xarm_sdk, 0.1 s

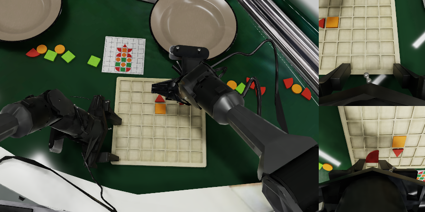R 356 -62 52, 30 2 -95, -8 100 0, 24. L 229 89 21, 7 -51 -86, -100 -10 -2, 76. Camera -7 -1 865, 37 0 -93, 12 -99 5
right.set_servo_cartesian([355.7, -61.6, 51.8, 179.9, 17.7, -175.7])
right.set_gripper_position(241)
left.set_servo_cartesian([229.1, 89.0, 20.9, -178.4, -30.7, -85.3])
left.set_gripper_position(772)

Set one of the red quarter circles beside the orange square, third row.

right.set_servo_cartesian([352.7, -44.2, 51.6, 177.1, 22.4, -176.3])
right.set_gripper_position(120)
left.set_servo_cartesian([218.6, 93.8, 6.5, -181.6, -28.9, -83.8])
left.set_gripper_position(775)
